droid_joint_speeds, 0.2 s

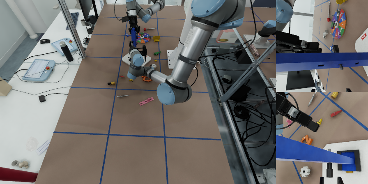R joints 42 -50 93 -61 140 33, 449 -19 236, -17 54 -82, 69 -53 -49, 27. L joints -39 -115 -81 -191 -109 67, 484 109 236, 25 -91 -33, -12 31 -94, 52. Camera 383 1114 1006, 2 -57 -82, -100 -4 0

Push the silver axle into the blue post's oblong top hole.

[0.05, -0.02, -0.11, 0.04, -0.12, -0.20, 0.70, -0.03, 0.15, -0.18, 0.30, -0.04, -0.40, 0.64]
